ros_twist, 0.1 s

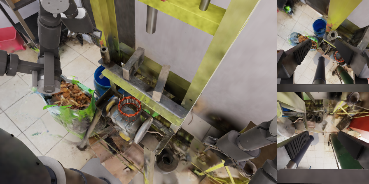R 460 -404 976, -2 3 -100, 0 -100 -3, 74. L 485 243 1146, 27 19 -94, 55 -84 -1, 61. Camera 181 -251 1654, 41 31 -86, 62 -79 0

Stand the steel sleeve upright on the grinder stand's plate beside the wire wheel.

right_twist: {linear: {x: 0.000, y: 0.000, z: 0.000}, angular: {x: 0.00, y: 0.00, z: 0.00}}
right_gripper: {position: 0.074}
left_twist: {linear: {x: 0.067, y: -0.040, z: -0.048}, angular: {x: 0.12, y: -0.21, z: -0.08}}
left_gripper: {position: 0.064}
